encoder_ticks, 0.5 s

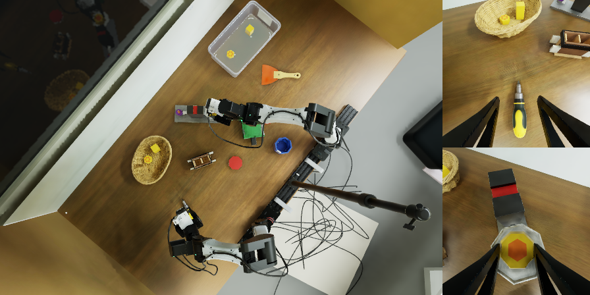R joints 26 118 83 -13 2 2, 486 -5 103, 60 27 -75, 41 -91 0, 48. L joints 46 93 52 -28 39 59, 305 415 104, 65 -24 -72, -35 -94 0, 54. Camera 314 157 1424, 4 -5 -100, -77 -64 0
2348,3394,2996,1901,2069,2072,48,2569,3106,2634,1728,2490,2722,54

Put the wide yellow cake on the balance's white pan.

2347,3375,2992,1903,2066,2070,70,2569,3106,2634,1728,2490,2722,55
